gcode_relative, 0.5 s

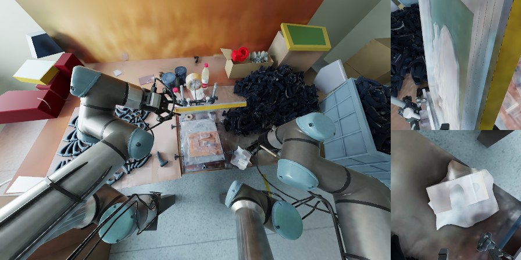R 291 -260 193, 16 8 -98, -62 78 -3, 41. L 421 100 340, 25 -67 -69, -82 23 -52, 36. Camera 106 29 741, 46 -1 -89, -1 -100 0

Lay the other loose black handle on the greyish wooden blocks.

T1 G91 G1 X44.9 Y-66.3 Z-39.2 A-11.0 B-2.0 C17.7 S41.5
T2 G91 G1 X0.0 Y0.0 Z0.0 A0.0 B0.0 C0.0 S35.7
